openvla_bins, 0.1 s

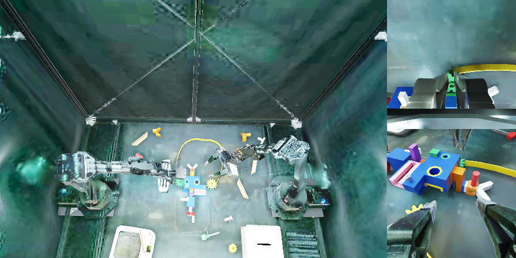R 82 206 1205, -88 46 14, -37 -83 41, 49. L -106 256 1191, 37 43 82, 4 -89 45, 6. Camera 1231, 2 -44 -90

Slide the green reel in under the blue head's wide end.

130 128 128 128 128 128 245 127 127 128 127 129 128 35
